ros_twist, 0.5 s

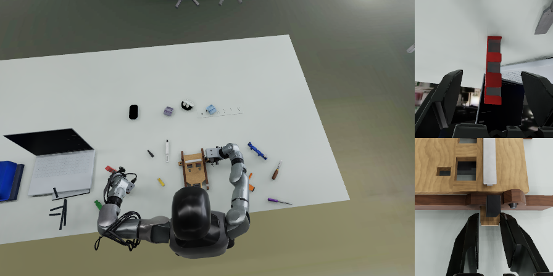R 329 -58 20, -5 70 -71, 100 7 0, 20. L 276 419 68, 48 50 -73, -73 68 -1, 63. Camera 24 -35 1083, 38 -3 -93, -7 -100 0

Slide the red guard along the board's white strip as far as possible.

right_twist: {linear: {x: 0.000, y: 0.000, z: 0.000}, angular: {x: 0.00, y: 0.00, z: 0.00}}
right_gripper: {position: 0.000}
left_twist: {linear: {x: 0.000, y: -0.001, z: 0.000}, angular: {x: 0.00, y: 0.00, z: 0.01}}
left_gripper: {position: 0.064}
